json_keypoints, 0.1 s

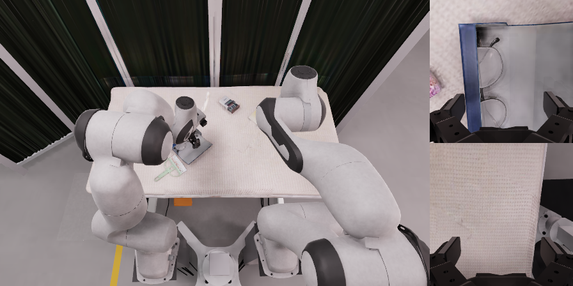R 323 -244 296, -4 0 -100, -100 0 4, 85. L 457 121 53, 6 6 -100, -74 -67 -8, 85. Camera -144 14 1122, 48 -2 -88, -4 -100 0
{"right": {"points": [328.3, -244.1, 416.2, 375.8, -244.6, 294.1, 271.0, -244.2, 298.4]}, "left": {"points": [449.4, 113.9, 172.5, 418.2, 85.6, 48.5, 495.7, 155.7, 57.3]}}

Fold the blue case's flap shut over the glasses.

{"left": {"points": [451.3, 114.4, 170.8, 419.0, 85.8, 47.1, 497.0, 155.6, 55.2]}}
